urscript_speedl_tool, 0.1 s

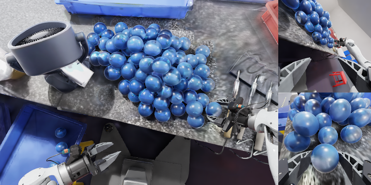R 305 743 143, -56 74 37, 55 0 83, 65. L -99 681 -14, 84 29 45, 48 -80 -37, 78. Camera 771, -1 96 28, 100 1 0

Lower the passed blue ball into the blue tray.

speedl(in_tool([0.065, -0.007, -0.113, 0.18, 0.22, -0.28]), a=5) # right
rq_move(85) # right
speedl(in_tool([0.000, 0.000, 0.000, 0.00, 0.00, 0.00]), a=5) # left
rq_move(0) # left
